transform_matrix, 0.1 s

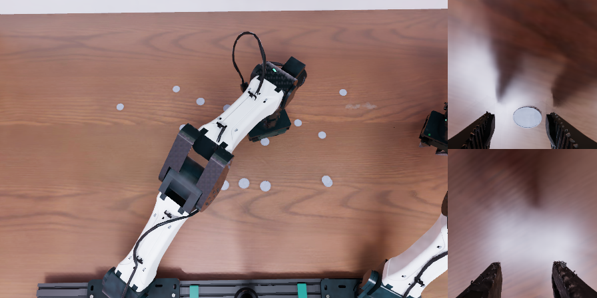R 332 -430 56, -2 1 -100, -47 -88 0, 37. L 378 -38 23, -5 3 -100, 31 -95 -5, 31. Camera 30 25 906, 33 4 -94, 0 -100 -4
right matrix: 0.883 -0.469 -0.018 0.332 -0.469 -0.883 0.008 -0.430 -0.020 0.001 -1.000 0.056; gripper: 0.037
left matrix: 0.949 0.311 -0.046 0.378 0.313 -0.949 0.035 -0.038 -0.033 -0.047 -0.998 0.023; gripper: 0.031

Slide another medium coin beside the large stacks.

right matrix: 0.883 -0.469 -0.019 0.332 -0.469 -0.883 0.009 -0.430 -0.021 0.001 -1.000 0.056; gripper: 0.038
left matrix: 0.919 0.395 -0.019 0.390 0.395 -0.919 0.004 -0.035 -0.016 -0.012 -1.000 0.027
